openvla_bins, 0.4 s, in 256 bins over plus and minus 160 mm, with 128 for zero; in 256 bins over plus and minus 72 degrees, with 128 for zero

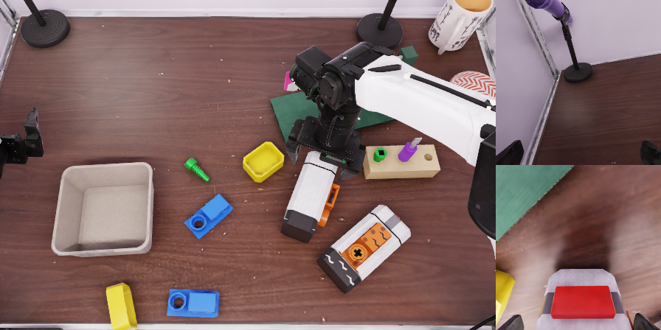R 134 1 742, -7 56 83, 93 34 -15, 87. L -426 -91 685, -11 -78 62, 97 4 23, 94. Camera 723, 0 -43 -90

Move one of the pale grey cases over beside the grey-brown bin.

128 128 128 128 128 128 233 128 128 128 128 128 128 255
